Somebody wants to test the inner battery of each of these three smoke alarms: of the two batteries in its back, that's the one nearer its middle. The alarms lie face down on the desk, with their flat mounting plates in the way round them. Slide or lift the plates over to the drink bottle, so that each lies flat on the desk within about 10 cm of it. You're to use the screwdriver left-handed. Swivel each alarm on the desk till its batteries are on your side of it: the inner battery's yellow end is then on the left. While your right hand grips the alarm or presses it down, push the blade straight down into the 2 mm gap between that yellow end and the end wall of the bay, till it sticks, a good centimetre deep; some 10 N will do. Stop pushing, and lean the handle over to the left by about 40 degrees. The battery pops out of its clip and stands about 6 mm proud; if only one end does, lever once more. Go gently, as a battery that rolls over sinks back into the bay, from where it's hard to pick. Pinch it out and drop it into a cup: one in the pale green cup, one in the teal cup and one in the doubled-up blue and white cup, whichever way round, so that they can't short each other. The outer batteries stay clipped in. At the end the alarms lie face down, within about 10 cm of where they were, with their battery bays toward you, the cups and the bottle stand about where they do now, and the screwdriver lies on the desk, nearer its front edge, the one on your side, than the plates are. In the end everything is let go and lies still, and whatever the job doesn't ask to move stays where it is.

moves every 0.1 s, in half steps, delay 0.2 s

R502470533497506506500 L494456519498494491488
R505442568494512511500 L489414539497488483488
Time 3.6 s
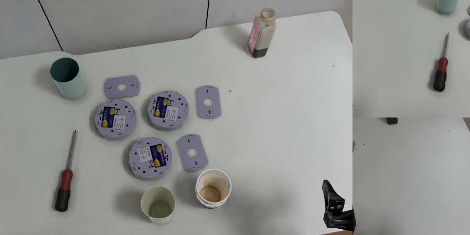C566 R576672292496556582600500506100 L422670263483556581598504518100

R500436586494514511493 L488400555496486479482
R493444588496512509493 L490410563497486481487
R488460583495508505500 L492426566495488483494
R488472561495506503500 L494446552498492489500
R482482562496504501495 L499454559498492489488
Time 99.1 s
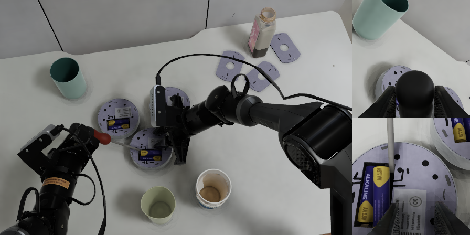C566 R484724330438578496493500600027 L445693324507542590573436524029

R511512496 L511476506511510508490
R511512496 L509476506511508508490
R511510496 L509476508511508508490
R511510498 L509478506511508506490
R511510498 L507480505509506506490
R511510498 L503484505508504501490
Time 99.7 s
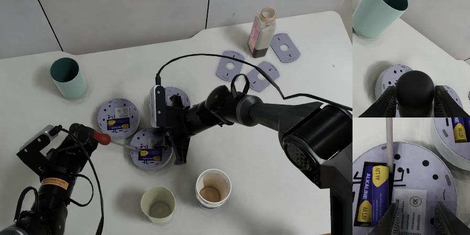C566 R484724330438578496493500600027 L445693324509542591574437522029

R511512496 L499488504
R511512496 L499488504
R511510496 L497490504
R511510496 L497492504
R511510498 L498492502
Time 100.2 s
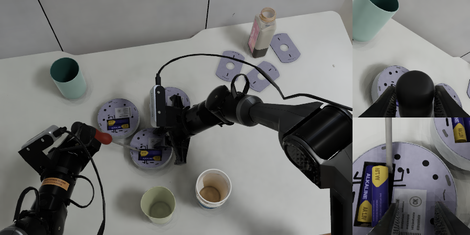C566 R484724330438578496493500600027 L446692325511540591577439517029

R511510498 L498492502
R511510498 L499492504
R511510496 L501494504
R511512496 L502494502
R511512496 L502494502
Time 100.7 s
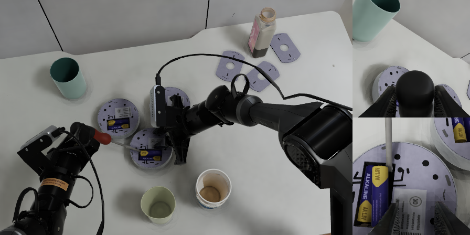C566 R484724330438578496493500600027 L446692324511540591576438518029

R511510498 L502494502
R511510498 L502494502
R511510498 L502496502
R511510496 L502496502
R511510496 L502496502
R511510498 L502496502
R511510498 L502496502
R511510498 L502496502
R511510496 L502496502
R511510496
R511510496
R511506498
R509502498
R509498498
R511496496
R509492496
R507490495
R505480497
R503470496
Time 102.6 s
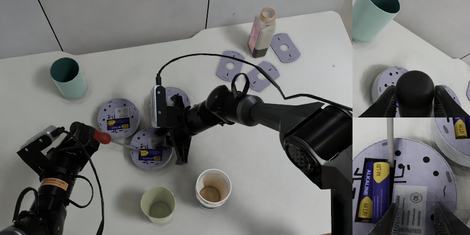C566 R485724330439579496493500600027 L446692324511539591576438518029

R501450496
R498430498
R494414499
R486404497499500508500
R480416496499500508500
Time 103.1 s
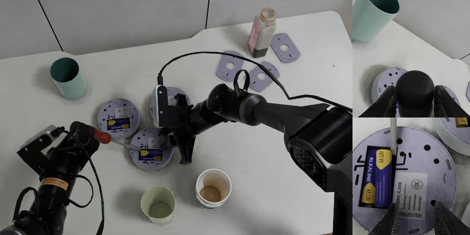C566 R488723330444582496492499600027 L446692325511539591576438518029

R479430492500500508500
R473452481500504502500
R469466472499506496500
R465472469500508492500
R471468482500506498500
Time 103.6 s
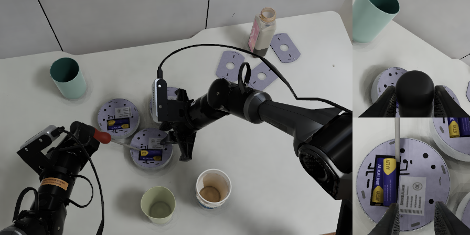C566 R488717328446584496494501600027 L446692325511539591576438518029

R473466491502508500500
R473464493502506500500
R471466490502508500500
R470468488502506500500
R472470487502506498500
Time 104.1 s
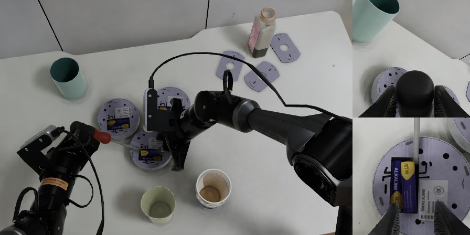C566 R486718324453588496497503600027 L446692325511539591576438518029

R472472487502506498500
R475470491502506502500
R478470496501504504500
R478466500501502506500
R479466502500502508500
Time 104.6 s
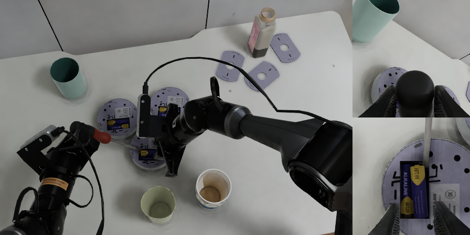C566 R485719321458591498501503600027 L446692325511539591576438518029

R480466500500502508500
R480466498500502508500
R482470497501502506500
R489476496
R493484497
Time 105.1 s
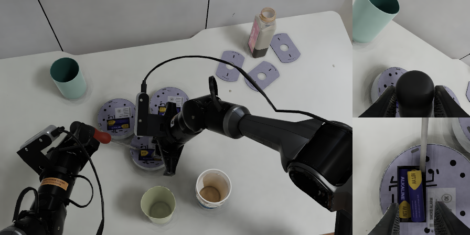C566 R483718322457590499501502600027 L446692325511539591576438518029

R498492498
hold
hold
hold
hold
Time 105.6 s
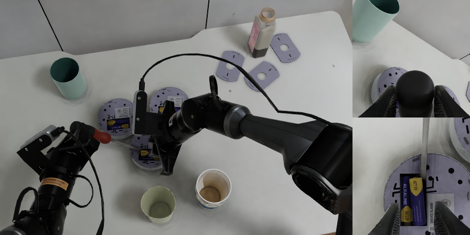C566 R482715322456590499502502600027 L446692325511539591576438518029

R485524501
R469548504502500500500
R473550505
R485544505
R495532507
R499528508
R501524504
